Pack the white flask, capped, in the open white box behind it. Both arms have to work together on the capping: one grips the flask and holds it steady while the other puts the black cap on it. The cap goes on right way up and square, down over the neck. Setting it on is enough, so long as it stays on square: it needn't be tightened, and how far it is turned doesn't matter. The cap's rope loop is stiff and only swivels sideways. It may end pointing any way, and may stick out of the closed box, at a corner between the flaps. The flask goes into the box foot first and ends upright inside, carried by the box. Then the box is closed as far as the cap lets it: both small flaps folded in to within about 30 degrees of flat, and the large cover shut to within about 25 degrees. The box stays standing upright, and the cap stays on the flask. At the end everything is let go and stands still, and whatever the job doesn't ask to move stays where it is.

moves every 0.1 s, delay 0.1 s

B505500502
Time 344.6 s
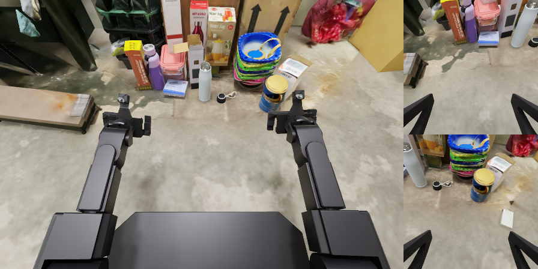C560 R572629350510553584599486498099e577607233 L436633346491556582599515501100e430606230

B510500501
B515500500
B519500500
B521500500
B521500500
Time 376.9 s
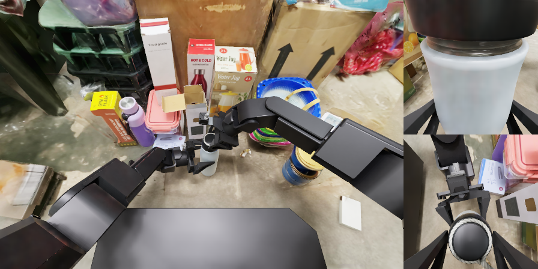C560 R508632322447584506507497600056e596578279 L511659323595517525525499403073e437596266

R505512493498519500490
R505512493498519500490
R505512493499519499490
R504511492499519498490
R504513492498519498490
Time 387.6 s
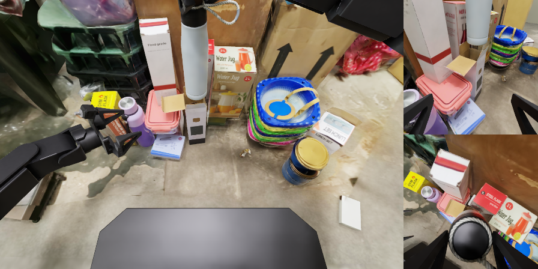C559 R494547360472584546585499553056e577514310 L447607324573525564566500425100e381568229

R494489501 L496500498
R494489501 L497501499
R494489501
R495491501
R498495501
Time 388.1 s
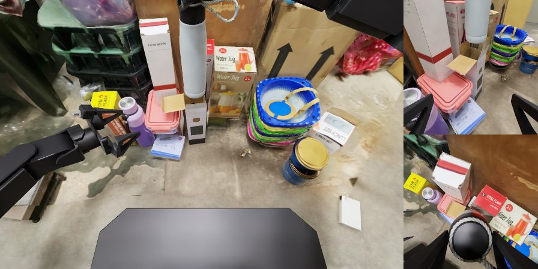C559 R492545360472583547584499553056e576514310 L446607324572525564566501425100e381567228

R499498500
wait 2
R500502501499500500490
R500506502
R501506503498500500490
R501509501e499497500
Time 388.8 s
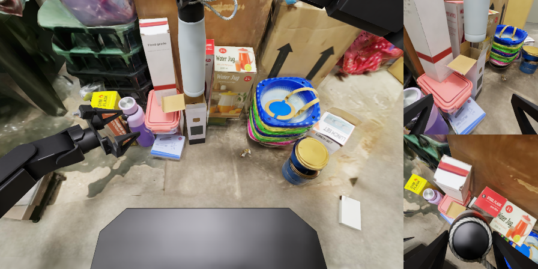C559 R492544360471583547584499554056e576513310 L446607324572525564566500425100e381567228

R501511501e499498500
R504509502
R504509502
R504511502
R504512502
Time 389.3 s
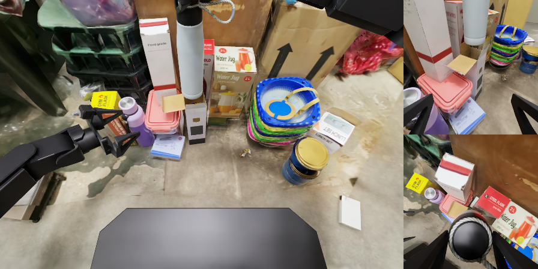C559 R491546360470584546584500555056e576512310 L446607324572525564566500425100e381567228

R504515502
R504518502
R504518501
R504518501
R504517502e500505500
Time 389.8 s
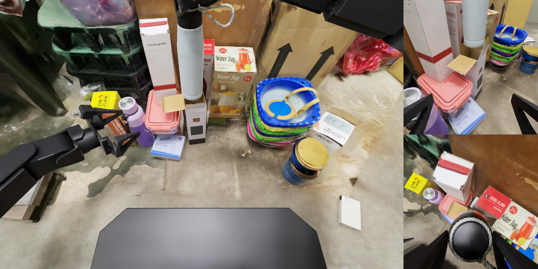C559 R491549361470584546584501554056e576513310 L446607324572525564566500425100e381567228

R504515502e500504500
R505515502
R504514503
R504515502
R504517501
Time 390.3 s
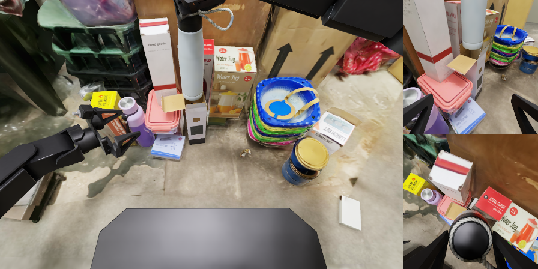C559 R491551362470583547584500554056e575514310 L446607324572525564566500425100e381567228

R503519501
R503518501
R503518500
R502518500
R502516499
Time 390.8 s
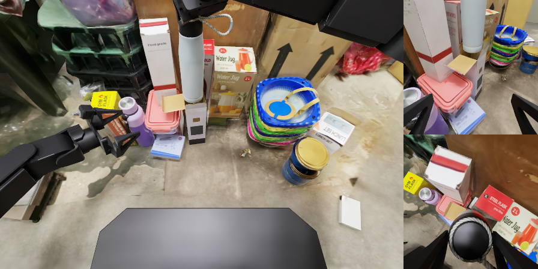C559 R491555362470583546584500554056e575516310 L446607324572525564566500425100e381567228

R502517499
R502517499
R502517499
R503517499
R503518500
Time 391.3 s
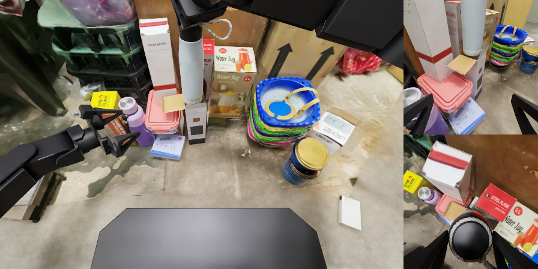C559 R491558362470584546584501554056e575517310 L446607324572525564566500425100e381567228

R503516500
R503514500
R503512499
R503511500
R503511500
R503511500
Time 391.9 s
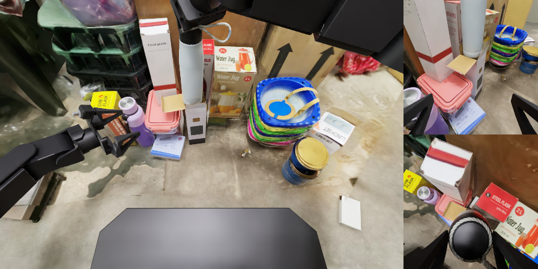C559 R491559362470584546584500554056e575519310 L446607324572525564566500425100e381567228

R502509499
R501505499
hold
hold
hold
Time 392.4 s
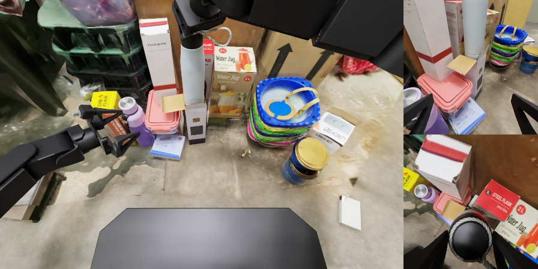C559 R492562362471584545584500554056e575521310 L446607324572525564566500425100e381567228

R500511500
R500523499
R500541497
R501554496498501498490
R501557496
R498554496
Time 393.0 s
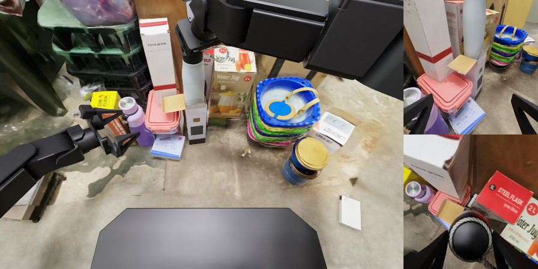C559 R492577362472584547585499553056e575529309 L446607324572525564566500425100e381567228

R496552496e493538493
R497551497e492538492
R499553497
R500552499
R500549501
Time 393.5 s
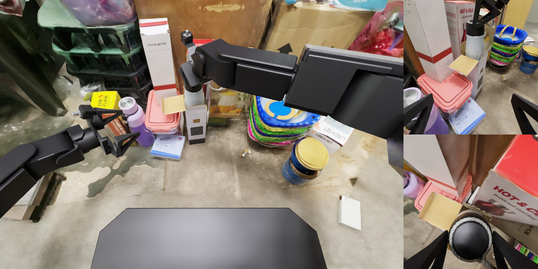C559 R492604361471584546584499554056e571546305 L446607324572525564566500425100e381567228

R500551499
R499543497499499499490
R499534497499498499490
R500522500499494499490
R498515500500490500490e499506498
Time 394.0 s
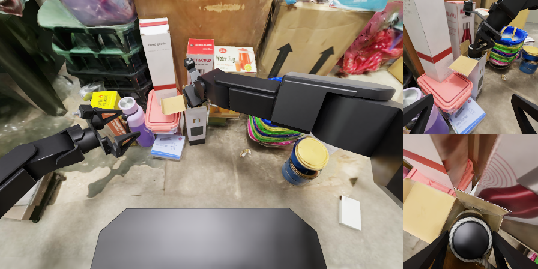C559 R492622361470584545583499556056e568554302 L446607324572525564566500425100e381567228

R500513501500489500490e501504498
R501512501499489500490
R504510502499492500490
R505508503500495499490
R504504503
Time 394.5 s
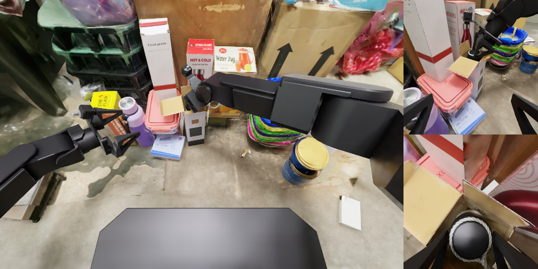C559 R490627360461584537569500572056e567555302 L446607324572525564566500425100e381567228

R503502503
R502500502
hold
hold
hold
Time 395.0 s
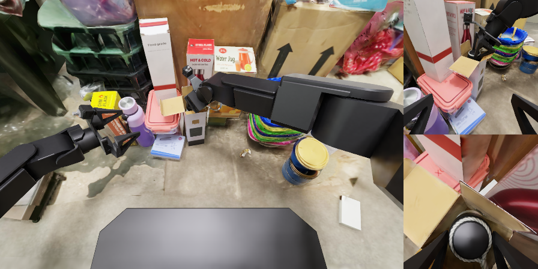C559 R491628361461584538569500572056e567554302 L446607324572525564566500425100e381567228

hold
hold
hold
hold
hold
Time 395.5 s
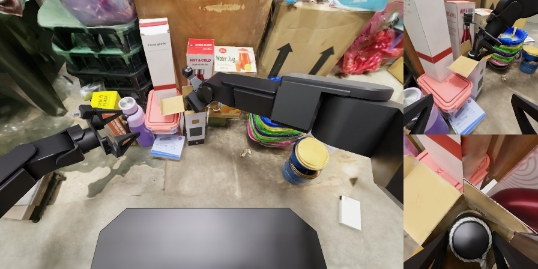C559 R491628361461584538569499573056e567554302 L446607324572525564566500425100e381567228

hold
hold
hold
hold
R500501500500500500514
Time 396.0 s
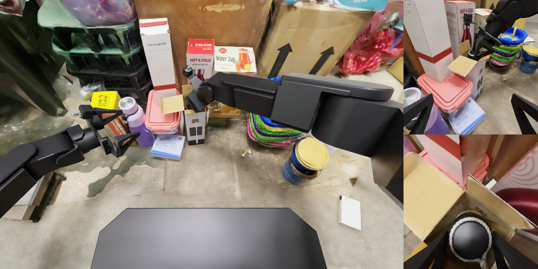C559 R491628361462584538569499573056e567554302 L446607324572525564566500425100e381567228

R500501500500500500509
R500501500500500500508
R500504498
R500506496
R500506496
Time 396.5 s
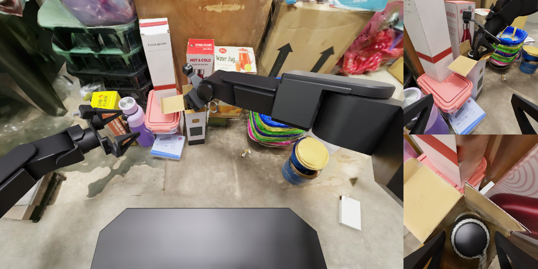C559 R491626362462584538569498573063e567553303 L446607324572525564566500425100e381567228

R499496496
R499487496
R496471496 L500501500500499500489
R500459500 L500501500500499500489
R502455500505496499495 L502500498500500500472
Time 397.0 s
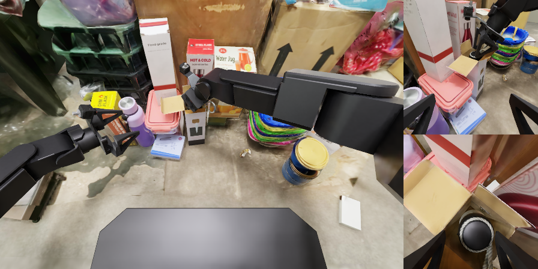C559 R490621359463585536569499573064e569552303 L446607324572525565567501426091e381567228

R502460496507491495495 L502500499500500500479
R502476489509487490488 L501500500500500500468
R504488487510485488491e508489502 L500500500500500500480
R506498484509484487488e507492501 L500500500500500500468
R507501486509486487492 L500500500501500500480
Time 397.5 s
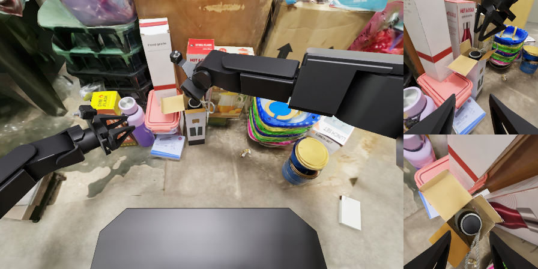C559 R490608355467585542550478584046e573542306 L446607324572526565567501426033e381567228

R508500488510486486488 L500501500500500500477
R506497488509485487492 L500502500500500500488
R507498488509485487488 L500501500500500500486
R509500489510486487492 L500502500500500500494
R508501488509485487488
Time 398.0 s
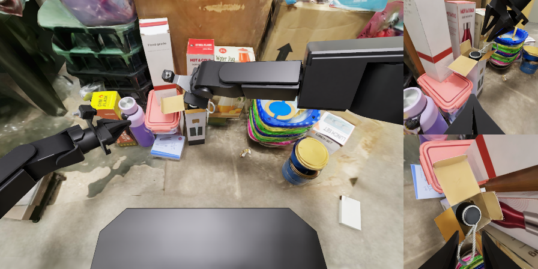C559 R491607350474584548522456587027e573537307 L446607324572525565567501426000e381567228

R508501487509485487492
R508499489510486487489e502491502
R507499487509485487493
R506500488508488489494
R507499491507489490500
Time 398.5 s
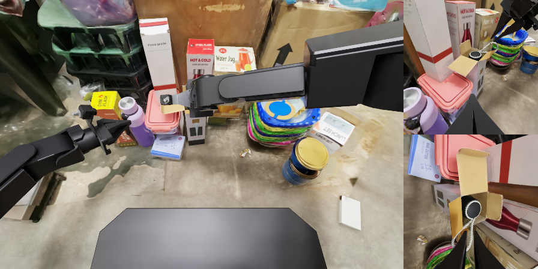C559 R493608344479580556489441580008e572533309 L446607324572525565567501426000e381567228

R504499493505492493494
R503499495504494495500
R502500497502497498500
R502499499
hold
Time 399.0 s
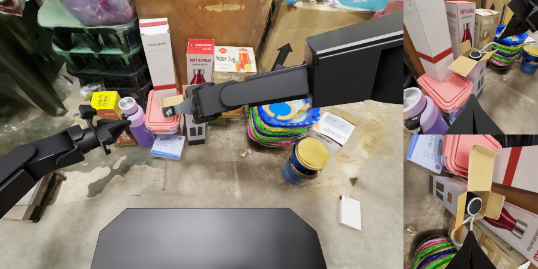C559 R494608341480578559475438574000e571530310 L446607324572525565567501426000e381567228

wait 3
R502500501
R502500501
R502501501
R502501501
R502501501
R502502501
hold
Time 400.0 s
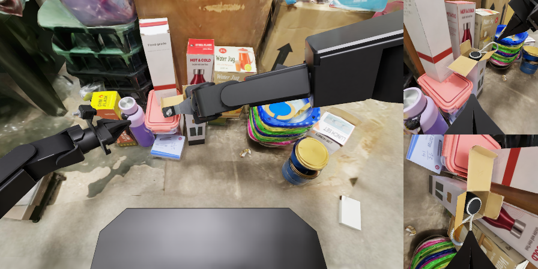C559 R494607341480578559475437574000e571530309 L446607324572525565567501426000e381567228

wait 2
R500508498502499500500
R500516497504499501500
R501530490504499502500
R501542484504498502500
R503547483503498501500
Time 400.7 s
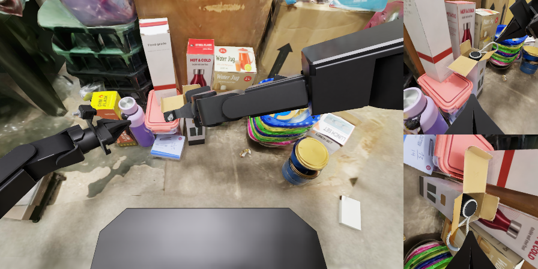C559 R493613340475570567475429566000e571536308 L446607324572525565567501426000e381567228

R503544487505499502500e501544486
R501534491504500502500e502538486
R503530490500502502500
R500510510
R499502523
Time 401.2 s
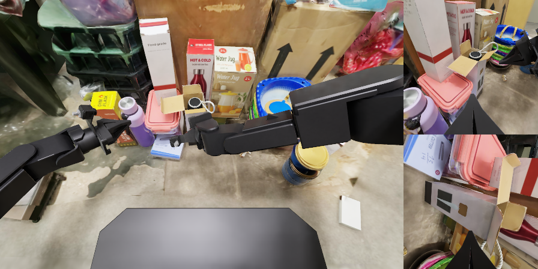C559 R494626336471565571475424560000e571549304 L446607324572525565567501426000e381567228

R498492526496503498500
R494481525493505497500
R485474524492504499500e490482509
R483478522490504499500e487485508
R487487523493504500500
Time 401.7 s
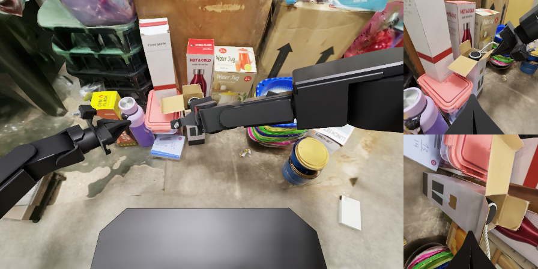C559 R495622346480577561474436572000e569542307 L446607324572525565567501426000e381567228

R489490528498502500500
R490499525
R490503523
R491509515
R492512509
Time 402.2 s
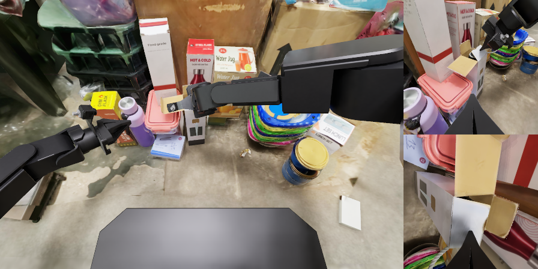C559 R494621358482577561475437573000e564539308 L446607324572525565567501426000e381567228

R492513502
R492514497
R491514493
R492512493
R491495494
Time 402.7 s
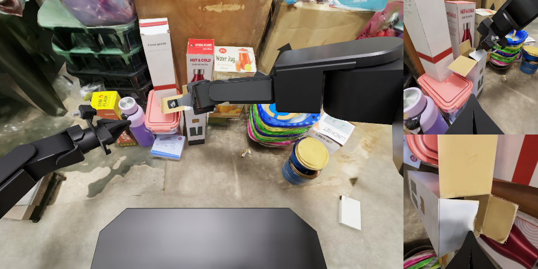C559 R494622361482577561476436573000e562540309 L446607324572525565567501426000e381567228

R491479496
R489471507
R488467521500500503500e497485504
R492479529e490492503
R492491531
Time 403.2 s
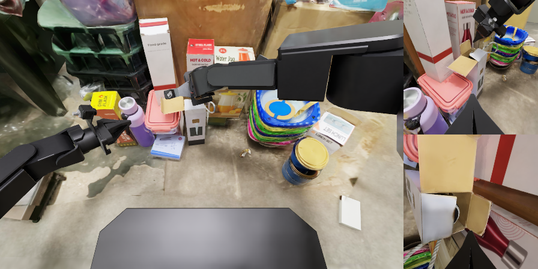C559 R492613366482578560475438574000e561535310 L446607324572525565567501426000e381567228

R489496525
R489494520
R491502511
R493510505
R493517500
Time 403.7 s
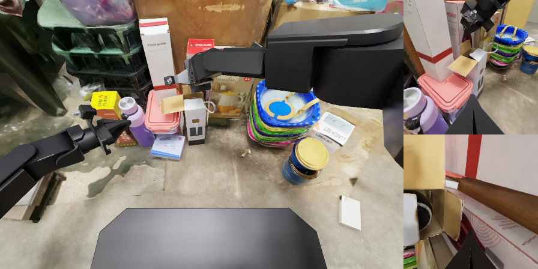C559 R491612375482577561476437574000e556534310 L446607324572525565567501426000e381567228

R492522496
R493521487
R494514481
R494509479
R496510477
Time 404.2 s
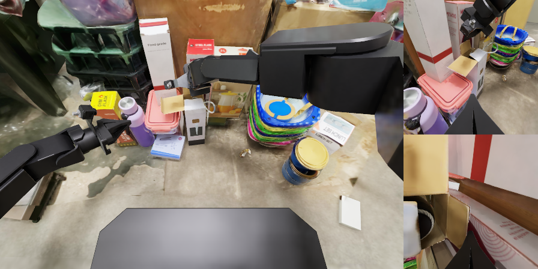C559 R490615372482577561476436573000e555536310 L446607324572525565567501426000e381567228

R500516481
R499520483
R498522485
R499523486
R499520489
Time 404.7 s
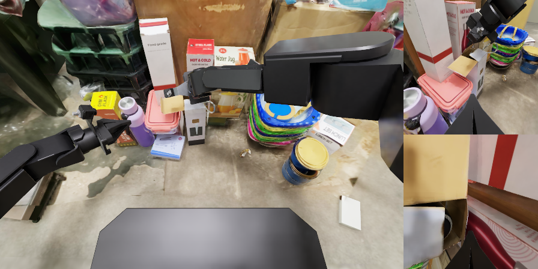C559 R490620368482577561476436573000e557539309 L446607324572525565567501426000e381567228

R500518491
R499513493e500513496
R499512494
R499496491
R501480490
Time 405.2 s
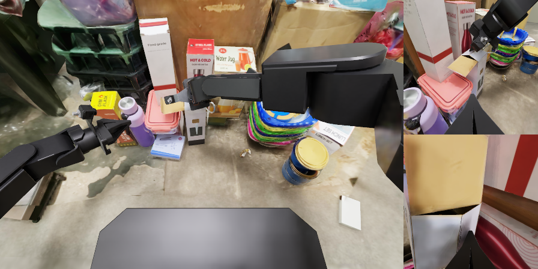C559 R491623366482577561475436573000e558541308 L446607324572525565567501426000e381567228

R502469482498499503500
R503463478500499503500
R510470467499499503500
R513479459498498503500
R513483460498497503500
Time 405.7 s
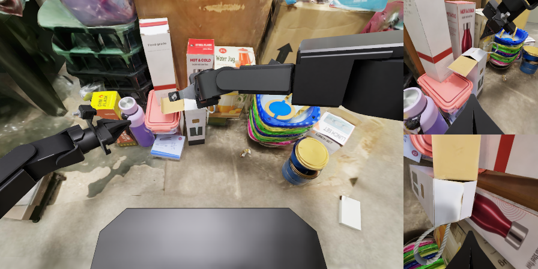C559 R498611356484577561476437573000e571537308 L446607324572525565567501426000e381567228

R509483466498498503500e531503491
R504486476498499503500e521504493
R500491482499499503500
R499501486
R497504491
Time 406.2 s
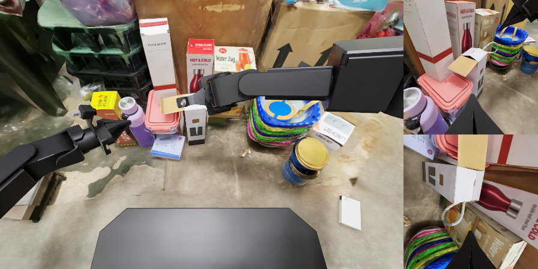C559 R504603346483577561475436573000e584535305 L446607324572525565567501426000e381567228

R497505494
R498506495
R498506495
R498506495
R498504496
R498502498
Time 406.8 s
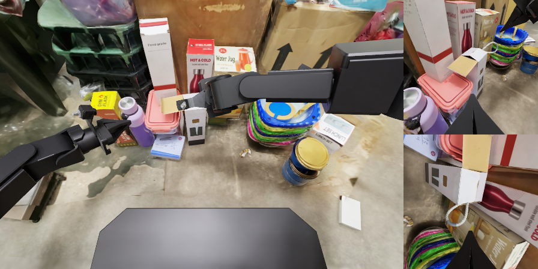C559 R504604344482578560475437574000e585536305 L446607324572525565567501426000e381568228

hold
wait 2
R508498493 L506507503499496500500
R518495487 L513513506499491501500
R534491479 L527522505498487499500
R542489474 L535526505498484498500
